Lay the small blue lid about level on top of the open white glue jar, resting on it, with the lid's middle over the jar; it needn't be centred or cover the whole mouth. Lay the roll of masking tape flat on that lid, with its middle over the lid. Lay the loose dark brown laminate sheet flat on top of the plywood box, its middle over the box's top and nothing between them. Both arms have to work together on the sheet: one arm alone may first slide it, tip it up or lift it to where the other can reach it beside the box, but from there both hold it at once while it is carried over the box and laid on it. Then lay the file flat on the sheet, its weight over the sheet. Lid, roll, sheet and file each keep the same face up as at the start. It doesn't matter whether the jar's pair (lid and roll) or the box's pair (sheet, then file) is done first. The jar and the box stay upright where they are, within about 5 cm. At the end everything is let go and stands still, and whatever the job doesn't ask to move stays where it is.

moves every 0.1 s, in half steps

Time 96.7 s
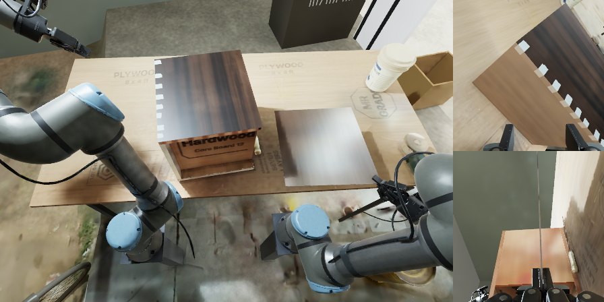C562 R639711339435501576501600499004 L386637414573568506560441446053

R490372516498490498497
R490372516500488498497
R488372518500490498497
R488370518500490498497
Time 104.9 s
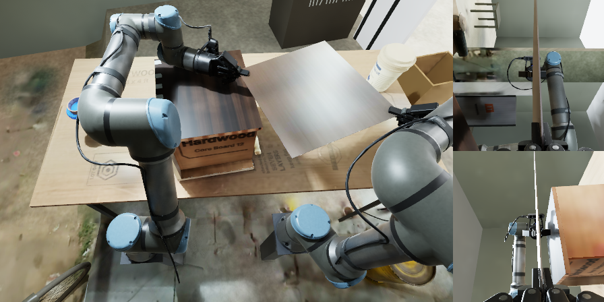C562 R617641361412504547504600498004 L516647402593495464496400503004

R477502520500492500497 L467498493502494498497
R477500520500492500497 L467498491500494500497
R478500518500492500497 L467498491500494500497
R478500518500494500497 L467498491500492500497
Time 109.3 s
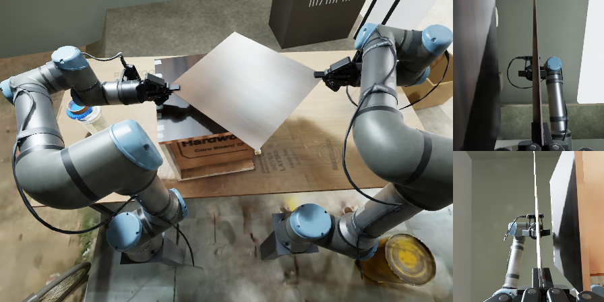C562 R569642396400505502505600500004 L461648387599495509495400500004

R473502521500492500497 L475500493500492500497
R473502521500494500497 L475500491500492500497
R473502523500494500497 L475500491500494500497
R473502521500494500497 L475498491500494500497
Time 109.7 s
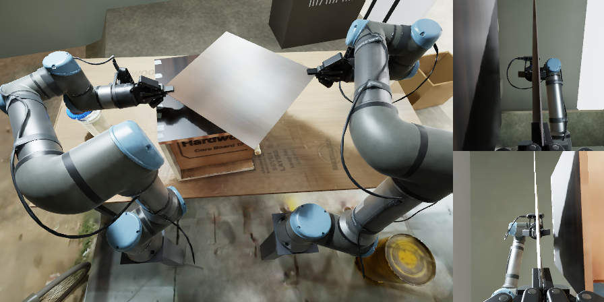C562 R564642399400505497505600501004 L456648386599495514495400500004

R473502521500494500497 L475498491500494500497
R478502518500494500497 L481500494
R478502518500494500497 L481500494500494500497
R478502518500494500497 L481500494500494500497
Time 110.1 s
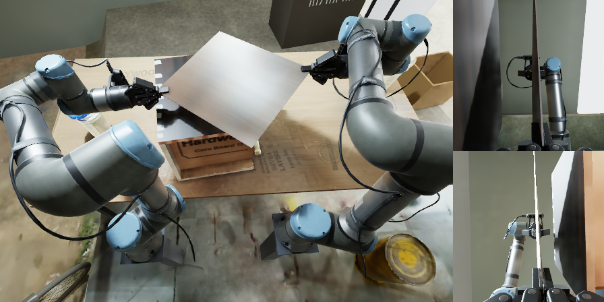C562 R559642402400505494505600501004 L452648385598495517495400500004

R473500519500494500497 L477500491500492500497
R473502521500494500497 L477500491500494500497
R471502520500494500497 L477500491500494500497
R471502520498494500497 L477500493500494500497
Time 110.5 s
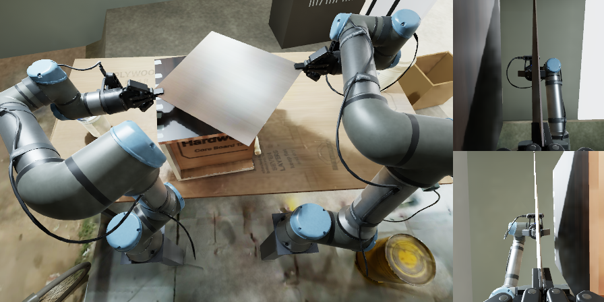C562 R554642405401505490505600501004 L448648383597495522495400499004

R471502520498494500497 L477500493500494500497
R475502519500494500497 L479500493500494500497
R476510517500494500497 L481506494
R478516516 L483512494500494500497
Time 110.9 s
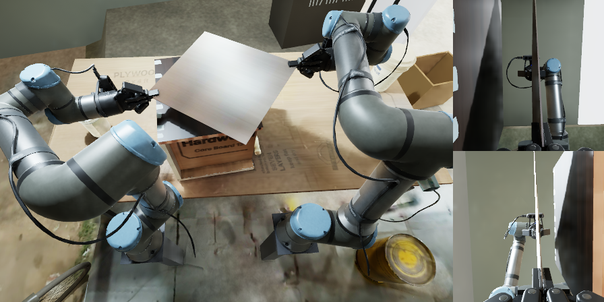C562 R550643408401505486505600501004 L444649382597494525495400499004

R478522516498496500497 L481518494
R478522516498496500497 L481518494498494502497
R478522516498494500497 L480518496
R478522516 L482518496498494502497
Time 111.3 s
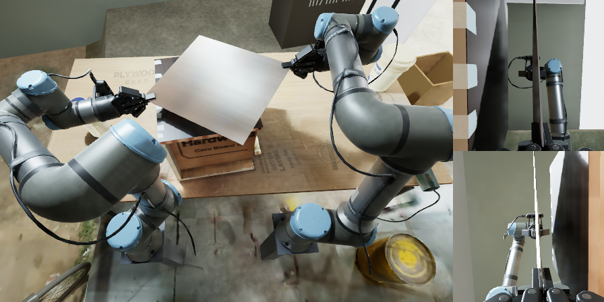C562 R546647410402505483505600500004 L441652381596495528495400500004

R481518512500496500497 L484514497
R481520512 L484514497
R481520512498496502497 L484514497500496500497
R478522516498496502497 L482518496
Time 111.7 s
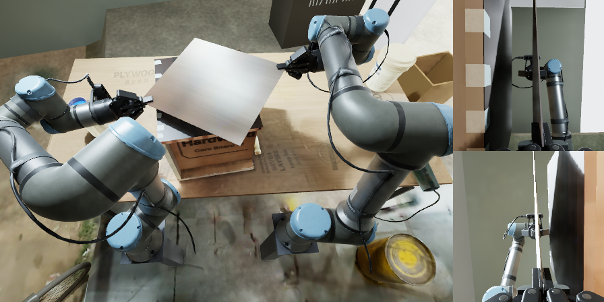C562 R542650412402505481505600500004 L438655381595495530495400500004

R476522515498494502497 L483518494498494500497
R476522515 L483518494
R476522515500496500497 L481518494498494500497
R481520514 L484514497
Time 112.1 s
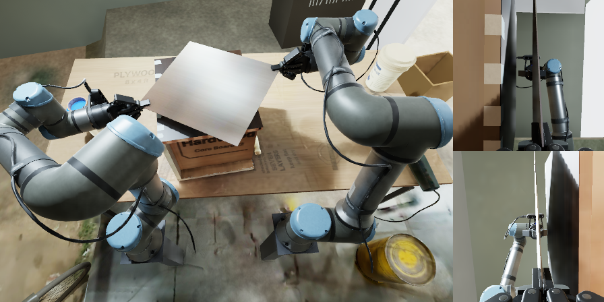C562 R538653415403504478504600499004 L435658380594496533495400501004

R481520512498496500497 L484514497498496500497
R481520514 L486514497498496500497
R479522514498494500497 L482516496
R479518514 L484514497500496500497
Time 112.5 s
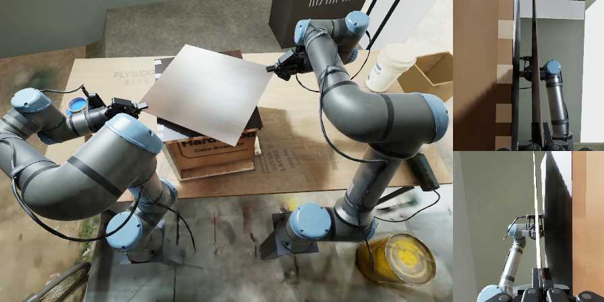C562 R534656417403504475505600499004 L432661380593496535495400501004

R481518510 L486514497
R483516511498498500497 L489512496498496502497
R486516509 L491510496
R488514510498496500497 L491510496
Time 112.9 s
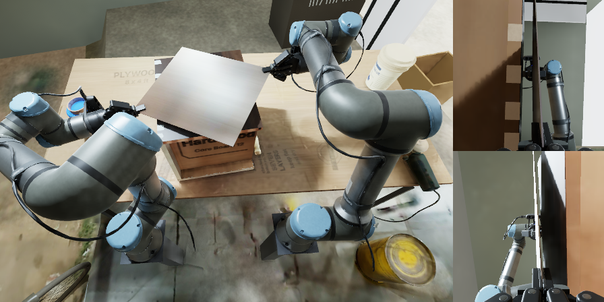C562 R532659418404504474505600498004 L430663379593497537495400502004

R488512508 L492510498500498500497
R490510508 L492508498
R495510505 L496504499
R497512503498500502497 L498504500498500500497
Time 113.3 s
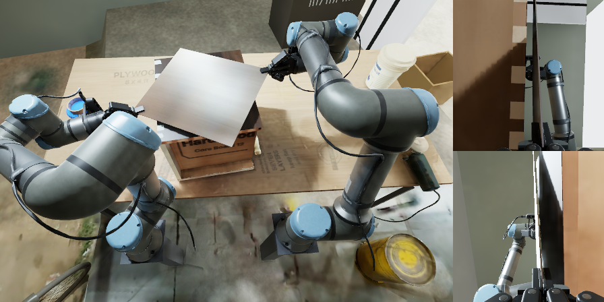C562 R530660419404504473505600498004 L429664379592497538495400502004

R500514502 L500504500
R500514502496500501497 L500504500496500501497
R500512502 L500504500
R500512502
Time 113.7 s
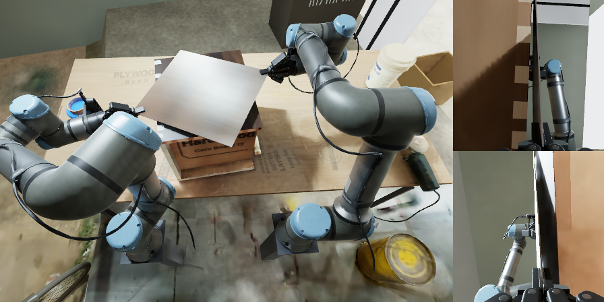C562 R530662419404503473504600496004 L429665379592498538496400504004

R500510502496500501497 L500502500498500500497
R500510502 L500502500
R500510502
R500508502 L500504500498500500497
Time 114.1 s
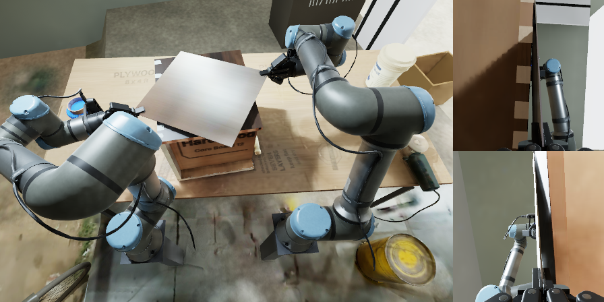C562 R530663419404502473504600495004 L429665379592498538496400505004

R500508502
R500508502
R500508502498500500497 L500502500498500502497
R500508502
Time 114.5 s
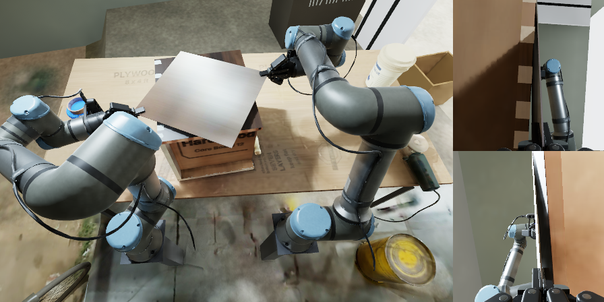C562 R530664419404502473504600494004 L429666379592499538496400506004

R502510502496500499497 L500502500
R502510502 L500502500498500500497
R500510502
R500510502498500502497 L500504500
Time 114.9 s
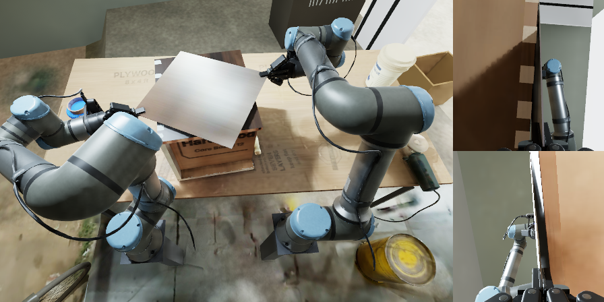C562 R530665419404502472504600493004 L429666379592499538496400507004

R500508502
R500506502
hold
hold
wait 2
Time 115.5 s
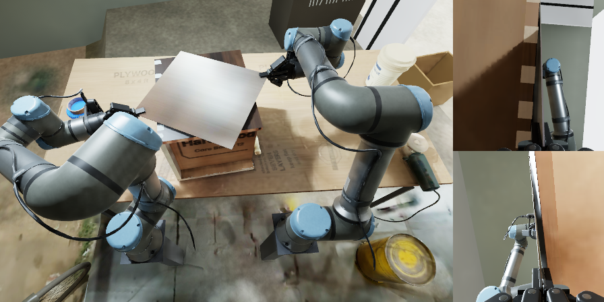C562 R530666419404501472503600492004 L429666379592499538496400507004

R500502500500500500540 L500500500498500500540
R502502500500500500540 L500500500498500500540
R502502500500500500540 L500500500498500500540
R500500500500500500532 L500500500500500500534
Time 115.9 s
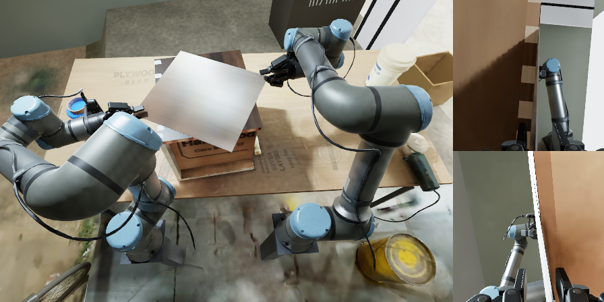C562 R530666419404501472503600492031 L429666379592499538496400508028

R500500500500500500519 L500500500500500500522
R500500500500500500506 L500500500500500500510
hold
hold
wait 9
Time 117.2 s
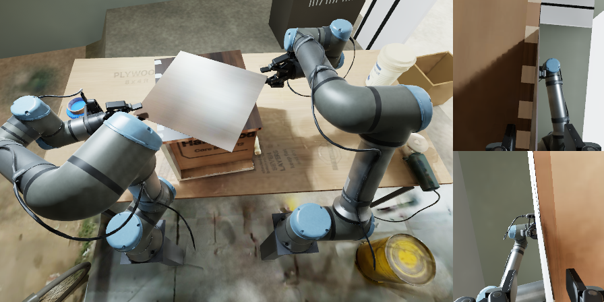C562 R530666419404501472503600492050 L429666379592499538496400508050

L487492495500500500524
L476482489500500500524
L440458475500500500523
L417442466500500500510
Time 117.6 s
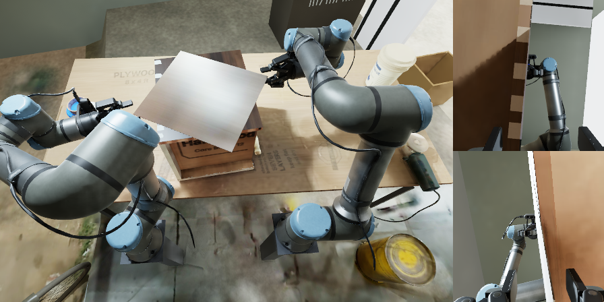C562 R530666419404501472503600492050 L425663377592499538496400508075

L398430460
L399430458
L434454474
L472480488
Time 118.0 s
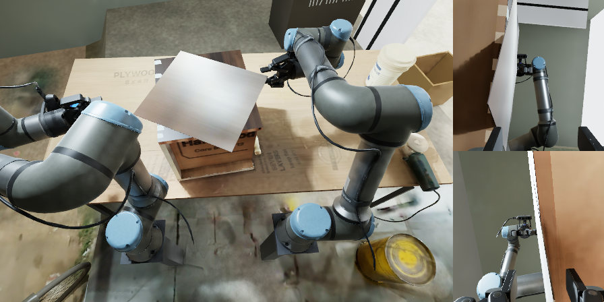C562 R530666419404501472503600492050 L408651370592499538496400508074

hold
hold
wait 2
R519488506490506492524
R536476512479514481524
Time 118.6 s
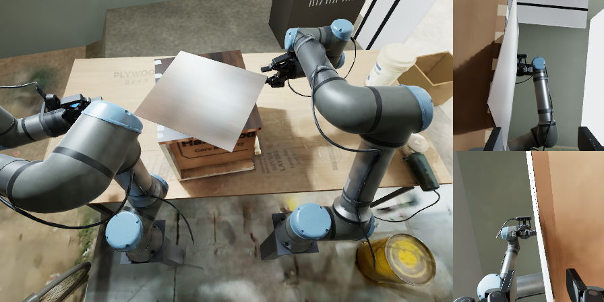C562 R532665420403503474506599489058 L408651370592499538496400508074

R552464515471518475523
R550464513471518475509
R546466496487514473465
R540468476505508466466
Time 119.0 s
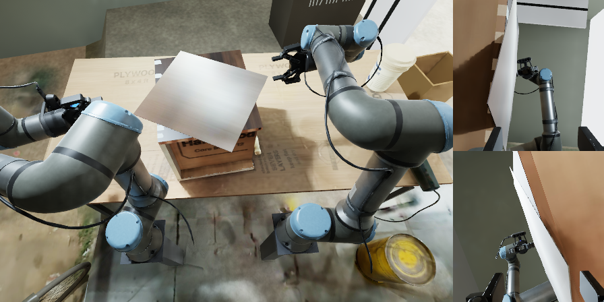C562 R540660421403516483520595475064 L408651370592499538496400508074

R537466463518504463467
R536468465518504463484
R537468463520504463500
R537468463520504463500
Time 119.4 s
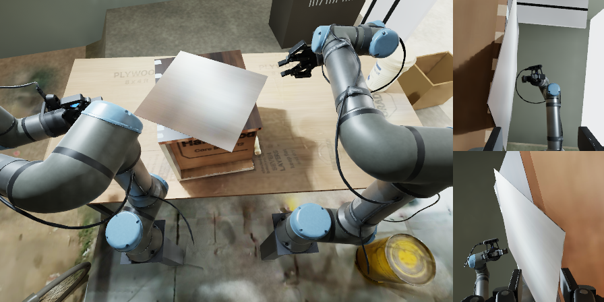C562 R547654415409540488542590485040 L408651370592499538496400508074

R539468463520502463500
R539468463518504465500
R525480477511502478500
R510488490506502491500
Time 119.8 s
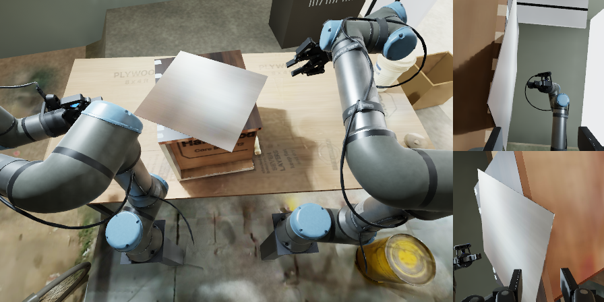C562 R552649409418557494557582493040 L408651370592499538496400508074

hold
hold
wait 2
R498504500
R497516503500500498500
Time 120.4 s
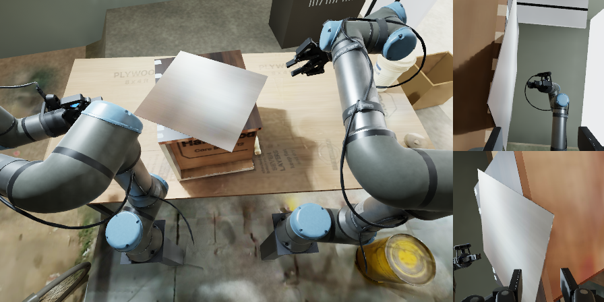C562 R552650409418557495557582493040 L408651370592499538496400508074

R494534507501498496500
R494552511502498492500
R491572514502498490500
R488588518504498489500
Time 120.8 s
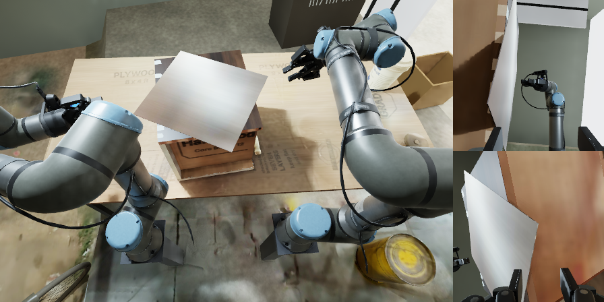C562 R551659411421561495561579495040 L408651370592499538496400508074

R484602517504498489500
R482612517505498487500
R481622512505498485500
R481626510507498485500
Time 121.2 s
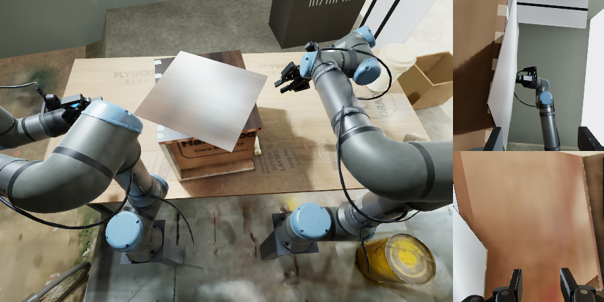C562 R548680414426567496567574499040 L408651370592499538496400508074

R481632504507500485500
R480632500509502486500
R481632492510502484500
R483628486512502484500
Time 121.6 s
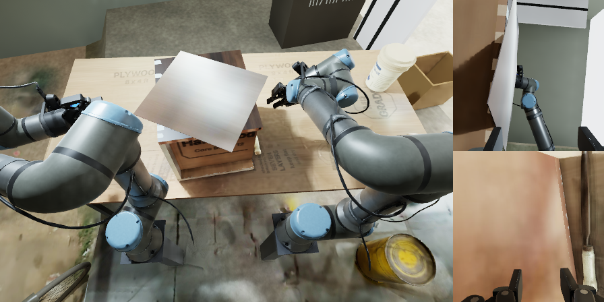C562 R545703414433574501574567502040 L408651370592499538496400508074

R484622480511502486500
R485614476511504486500
R488606471511504488500
R491596467511506488500
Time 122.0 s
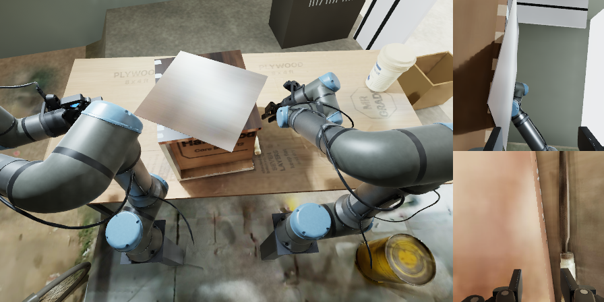C562 R542723409439579509580560505040 L408651370592499538496400508074

R493586464512506490500
R496572462512506490500
R498562461512506492500
R500552463509506494500
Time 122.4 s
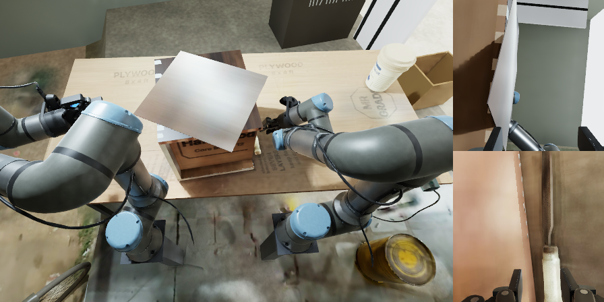C562 R542736403444581517583556507040 L408651370592499538496400508074

R501544465509506496500
R502534470507504497500
R503526476507504497500
R502518482
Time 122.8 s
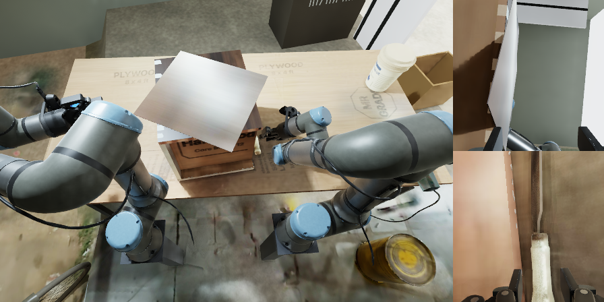C562 R542742397446581523584554507040 L408651370592499538496400508074

R501512488
R501506494
hold
hold
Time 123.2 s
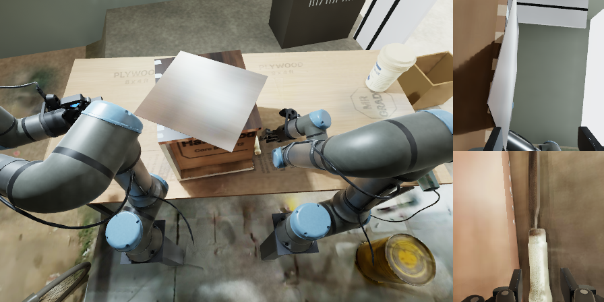C562 R542743396447581523584553507040 L408651370592499538496400508074

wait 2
R493508505501498488500
R488512510500496480500
R483514513500496473500
R487512514499496477500
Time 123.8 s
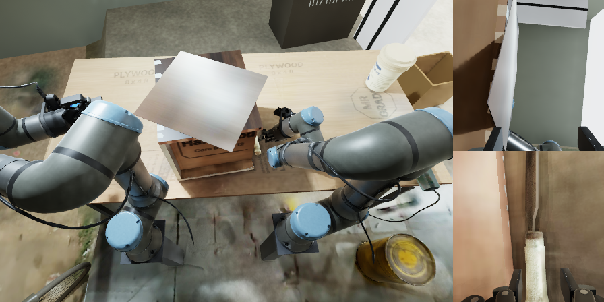C562 R541745398456587522590543508040 L408651370592499538496400508074

R487512512500496480500
R488510510500496482500
R488508508501496484500
R490504508501498488500
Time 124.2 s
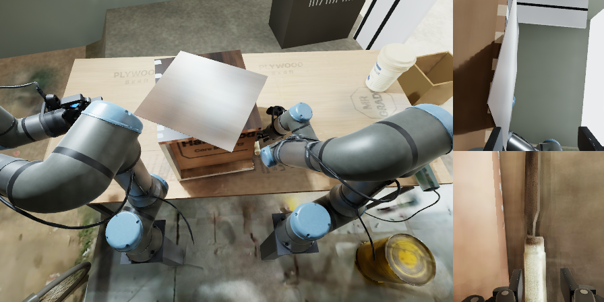C562 R539747399466592521594533511040 L408651370592499538496400508074

R492506507
R495508503
R495510503
R496510501
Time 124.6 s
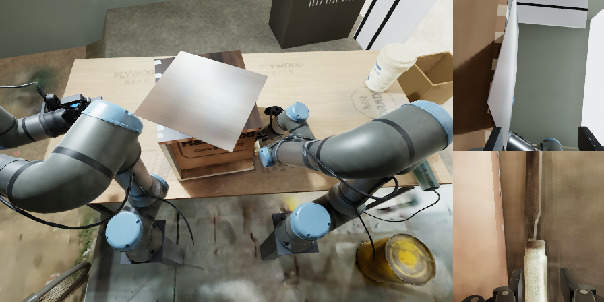C562 R538749400467592521594531511040 L408651370592499538496400508074

R496508501
R496506501
R496506501
R496508501
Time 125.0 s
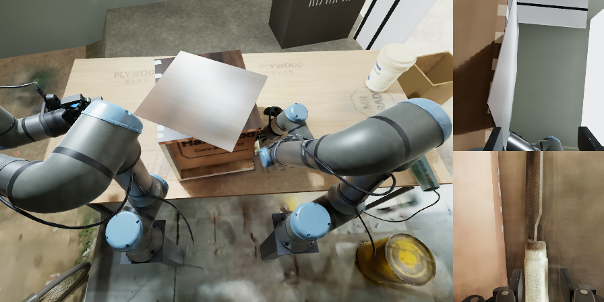C562 R537750400467592521594531511040 L408651370592499538496400508074

R498508502
R498506502
R498504502
R498504502
